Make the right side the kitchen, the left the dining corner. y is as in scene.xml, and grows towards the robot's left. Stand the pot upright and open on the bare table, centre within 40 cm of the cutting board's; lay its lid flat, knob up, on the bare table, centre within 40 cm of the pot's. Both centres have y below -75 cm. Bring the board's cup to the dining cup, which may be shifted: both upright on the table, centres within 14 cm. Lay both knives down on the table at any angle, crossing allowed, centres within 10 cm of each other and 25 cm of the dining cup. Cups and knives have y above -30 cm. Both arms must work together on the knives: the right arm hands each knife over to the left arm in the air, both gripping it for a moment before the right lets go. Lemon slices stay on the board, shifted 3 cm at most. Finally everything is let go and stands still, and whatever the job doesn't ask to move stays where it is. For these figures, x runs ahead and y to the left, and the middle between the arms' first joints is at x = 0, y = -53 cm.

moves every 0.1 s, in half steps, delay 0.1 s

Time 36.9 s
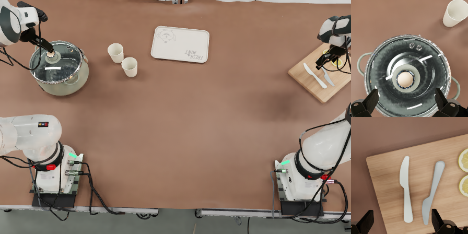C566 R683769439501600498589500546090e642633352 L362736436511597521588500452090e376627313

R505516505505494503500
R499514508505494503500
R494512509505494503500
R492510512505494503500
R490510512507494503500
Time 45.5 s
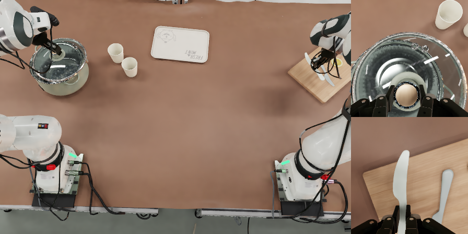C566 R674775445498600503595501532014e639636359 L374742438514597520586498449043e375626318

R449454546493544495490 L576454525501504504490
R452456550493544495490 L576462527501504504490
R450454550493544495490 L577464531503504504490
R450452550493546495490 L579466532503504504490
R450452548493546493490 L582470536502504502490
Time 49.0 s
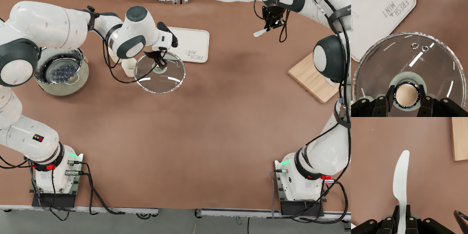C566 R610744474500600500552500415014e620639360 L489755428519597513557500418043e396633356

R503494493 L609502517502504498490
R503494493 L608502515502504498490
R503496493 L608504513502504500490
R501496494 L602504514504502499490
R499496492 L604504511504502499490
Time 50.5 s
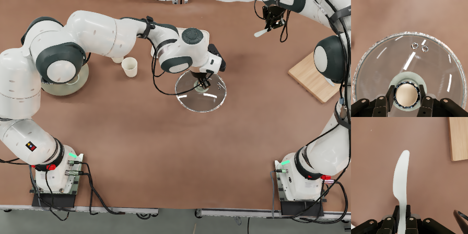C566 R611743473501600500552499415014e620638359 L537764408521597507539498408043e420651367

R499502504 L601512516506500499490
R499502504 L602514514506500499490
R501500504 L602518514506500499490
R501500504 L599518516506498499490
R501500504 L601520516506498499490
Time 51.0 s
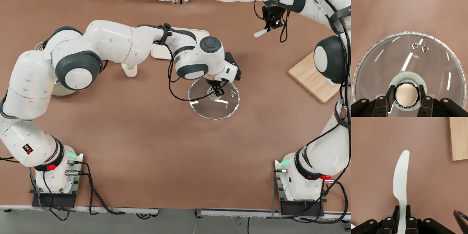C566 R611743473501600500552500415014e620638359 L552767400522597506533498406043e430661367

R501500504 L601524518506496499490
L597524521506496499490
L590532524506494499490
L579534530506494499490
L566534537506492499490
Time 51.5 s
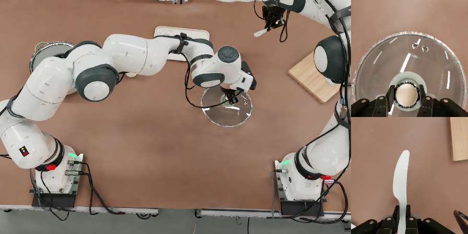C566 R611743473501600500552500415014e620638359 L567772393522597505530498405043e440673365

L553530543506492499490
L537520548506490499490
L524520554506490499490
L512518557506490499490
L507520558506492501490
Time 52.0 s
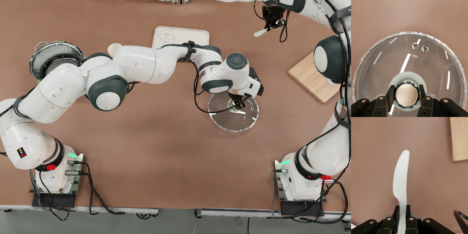C566 R610743473501600500552500415014e620638359 L574777391523597505530498405043e445682363

L504514556506492501490
L504514554508492501490
L504516552508492501490
L504518552508492501490
L504518552506492499490
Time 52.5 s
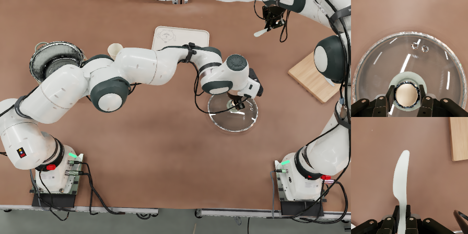C566 R611743473501600500552500415014e620638359 L573780392522597505530498405043e446685363

L506514552506492499490
L506508554506492499490
L508504553508492497490
L508500553508492497490
L506500552508492499490
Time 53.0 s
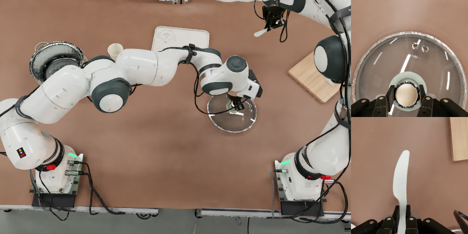C566 R611743473501600500552500415014e620638359 L573782392521598505530498405043e446686363

L506500552508492499490
L506500546506492497490
L506498533502492498490
L504496520
L501494508
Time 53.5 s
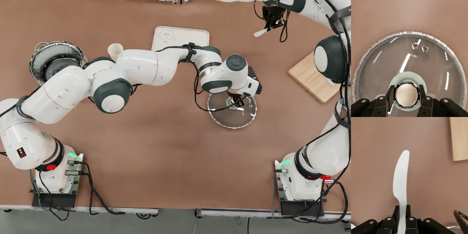C566 R611743473501600500552500415014e620638359 L574782399522597509533501406043e447688363

L500496498
L499496492
L499498492
L497500494
hold
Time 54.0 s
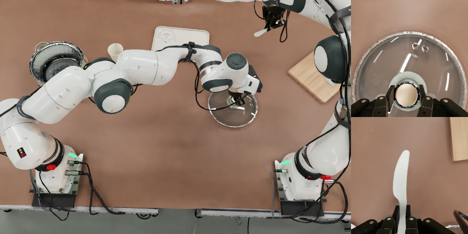C566 R611743473501600500552500415014e620638359 L575782398522597508534500406043e447689364

hold
hold
hold
hold
hold
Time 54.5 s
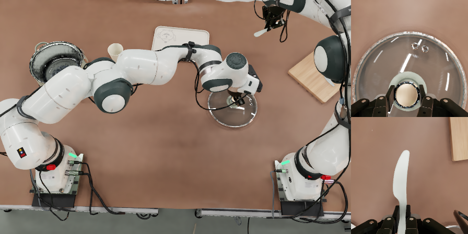C566 R611743473501600500552500415014e620638359 L574782398522597508534500406043e447689364

hold
L498498498
L498494498
L498494498
L498494498
L498494500
L496494501
L496494501
L496494501
L498494500
L498494500
L498496500
L496498499
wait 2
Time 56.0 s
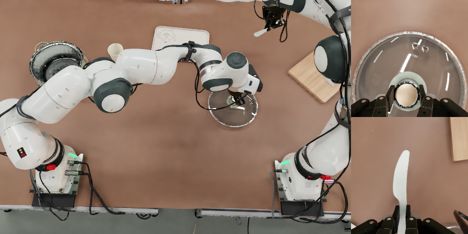C566 R611743473501600500552500415014e620638359 L574781398522597508534500406043e447688364

hold
hold
hold
hold
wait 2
L504500501502500500524
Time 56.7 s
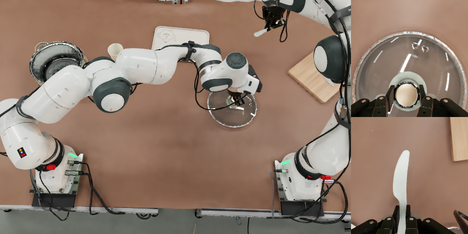C566 R611743473501600500552500415014e620638359 L574781398522597508534500406043e446688364

L504500501502500500524
L502500502502500500524
L502502502500500500517
L500512498
L497520496
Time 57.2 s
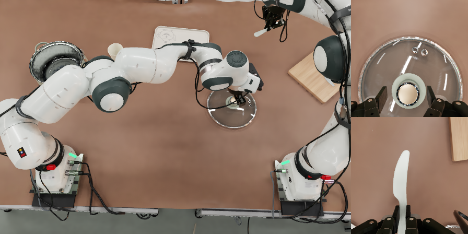C566 R611743473501600500552500415014e620638359 L575778399523597509534501406066e446687364

L495522497
L498520498
L500514500
L502508500
L504500501
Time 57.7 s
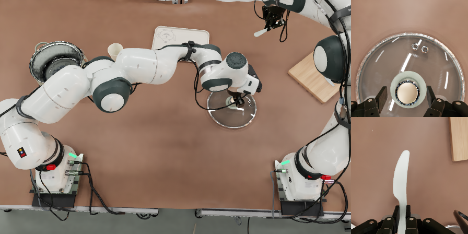C566 R611743473501600500552500415014e620638359 L573781398521597508534500406066e446688364

L506496501
R484500489 L506474501
R468502480 L506456501
R445502465 L497434505502500498500
R428500452 L485418507502500498500
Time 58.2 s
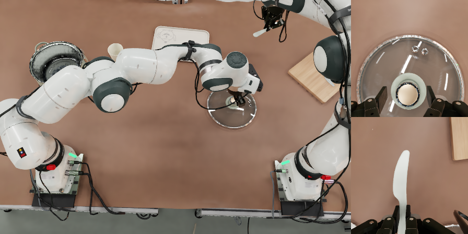C566 R608743473501600500553500415014e620638359 L575778399523597509534501406066e446686364

R420500442 L466414514501496494500
R419496434 L445416522501494492500
R420494429 L428426528502492489500
R421490427 L418432527502490487500
R423490427501500506490 L411438525502488487500
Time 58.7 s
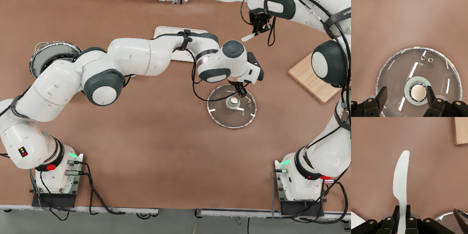C566 R593744466503600499553498415014e617637356 L572763406530594513536502407066e440675366

R425492426501500506490 L408440521502488487500
R426492428 L408442519502488487500
R426494428 L408442519504488487500
R426494428 L410442519504488487500
R426494428 L410442521504488487500
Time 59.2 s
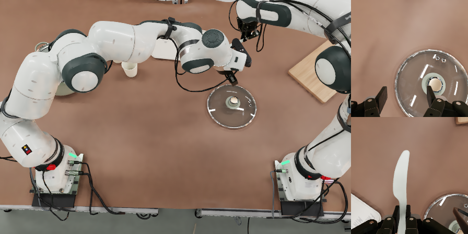C566 R578744456502600499553498415014e617636352 L562753414538591519542501409066e429660367

R430494431 L411442525506488487500
R435492435 L411444527506488487500
R453492446 L414444530506488487500
R470492457 L416444532506488487500
R488492468 L424446538505488485500
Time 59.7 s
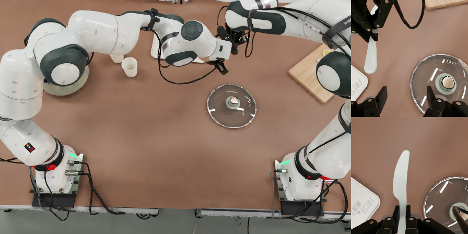C566 R566744449502600499553498415014e616635349 L551743423545586525547501412066e419649366

R499492474 L431448543505488485500
R502492475 L463474543504490489500
R502492475 L491496540501492492500
R502494475 L506506521499494496500
R502494475 L525518514
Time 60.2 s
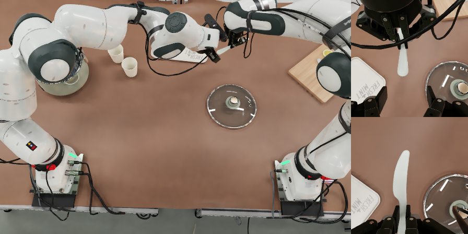C566 R566744449502600499553499415014e616634348 L544738433548582530551502414066e414646366

R502494477 L539522513
R500496480 L541524513
R500498488 L541524515
L535522516
R501502504 L532516517
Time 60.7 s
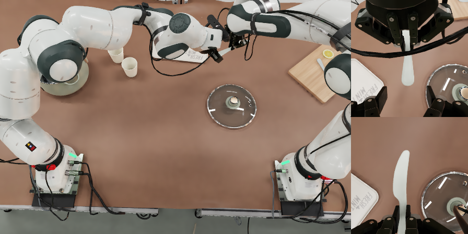C566 R566743445500600500553500415014e619633346 L549742435549582530551501414066e418650368

R501504506 L525510512
R499504508 L520508510
R499504508 L518508509
R499504508 L518510511
R499504508 L518512511
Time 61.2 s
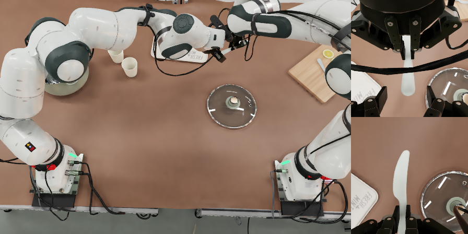C566 R566743445500600500553500415014e619633346 L552743437549582530552500414066e420653370

R499504508 L516510509
R499504506 L513508506
R499502506 L509504502
R499502506 L506500501
R499500506 L504500501
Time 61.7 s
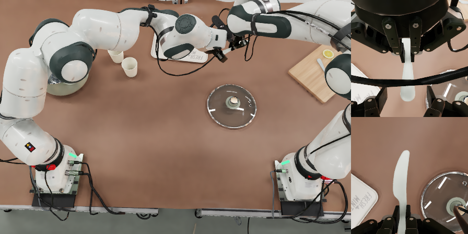C566 R566743445500600500553500415014e619633346 L554745437549582530552500414066e422655371

R499500506
R499498504
hold
hold
hold
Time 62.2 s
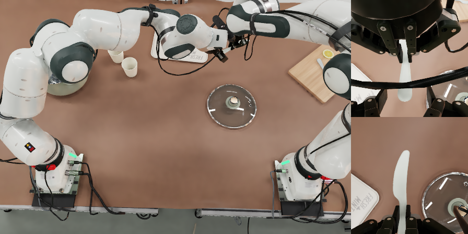C566 R566743446500600500553500415014e618633346 L554745438549582530552501415066e422655371

hold
hold
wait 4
L496502503500500500460
L495506505500500500460
L495506505500500500460
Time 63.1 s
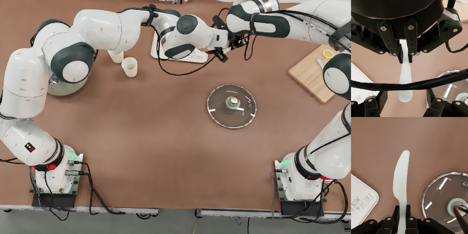C566 R566743446501600500553500415014e618633346 L554745438549582530552501415049e422656371

L496506503500500498460
L498504500500502498468
L500502500500502498474
L498502500500502498477
L498502500500502498477
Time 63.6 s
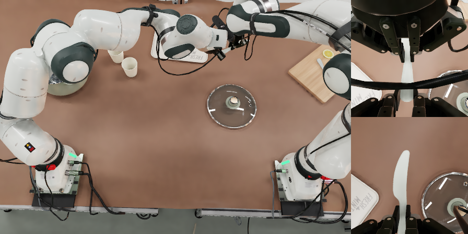C566 R566743446501600500552500415014e618633346 L554745438548582531553501415023e422656371

L498502500500502498477
hold
hold
hold
hold
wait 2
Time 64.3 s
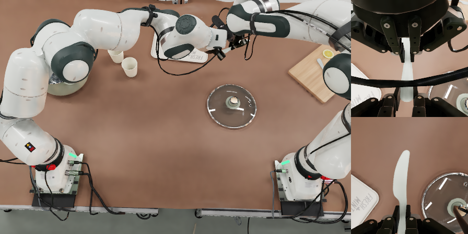C566 R566743446501600500552500415014e618633346 L554745439550581530552500415023e422656372

hold
hold
hold
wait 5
R500500498500500500540
R500500498500500500540
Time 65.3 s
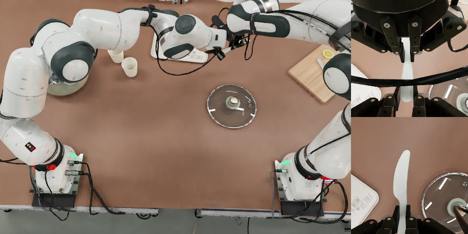C566 R566743446501600500552500415014e618633346 L554745439550581530552500414023e422656372

R500500498500500500540
R500500500500500500530 L502496500
R502500502500502502518 L506490501
R502500502500502502506 L506488501
L506488501
